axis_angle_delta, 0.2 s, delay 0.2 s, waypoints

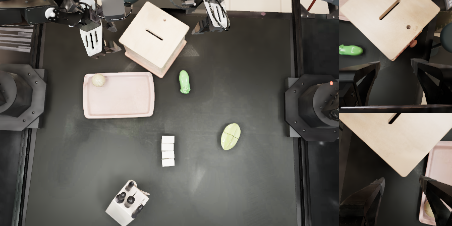R -163 -145 114, -11 45 -89, 97 24 0, 53. L -219 70 123, 9 -48 -88, -98 -22 2, 53. Camera 130 13 766, -14 0 -99, -3 100 1

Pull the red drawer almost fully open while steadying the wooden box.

right position: -0.4 2.3 -1.0; rotation: -0.57 -0.27 -0.77 0.5
left position: 1.1 -2.2 -2.1; rotation: 0.87 -0.37 0.33 1.2
